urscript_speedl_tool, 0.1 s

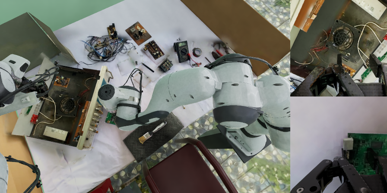R -153 959 206, -1 100 -3, -22 -3 -97, 39. L -445 680 215, 0 100 0, -93 0 -36, 49. Camera 972, 0 95 30, 100 0 0

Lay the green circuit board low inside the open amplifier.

speedl(in_tool([0.000, 0.079, 0.003, 0.00, 0.00, 0.00]), a=5) # right
rq_move(140) # right
speedl(in_tool([0.000, 0.000, 0.000, 0.00, 0.00, 0.00]), a=5) # left
rq_move(111) # left
